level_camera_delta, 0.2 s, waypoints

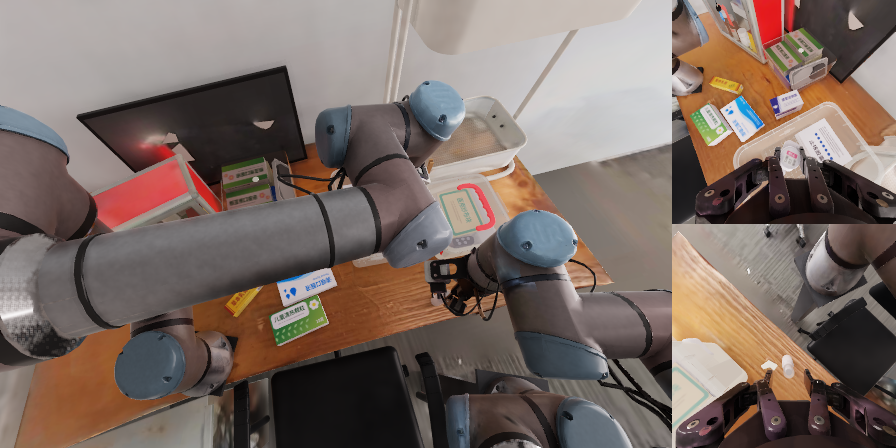R 238 619 130, 0 100 0, -58 0 -82, 52. L 33 536 322, -28 95 10, 34 0 94, 31. Camera 755, -5 89 45, 100 6 0

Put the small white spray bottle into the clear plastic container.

R500500500500500500501 L501596499500500500469
